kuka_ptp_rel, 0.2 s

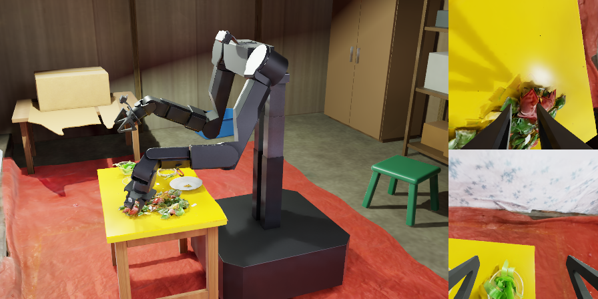R joints -11 10 0 -104 -3 2 57, 613 -260 222, 85 -6 -53, 1 -99 13, 99. L joints 33 -11 -20 62 60 61 -60, 628 198 39, 20 -28 -94, 77 -54 33, 29. Torso joints 164. Base. Camera 835 1692 807, -33 -88 -34, -94 35 0

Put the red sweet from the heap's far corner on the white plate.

L: PTP_REL {A1 0.08, A2 0.15, A3 0.07, A4 -0.22, A5 0.01, A6 -0.13, A7 0.17}
L: GRIP(27.8)
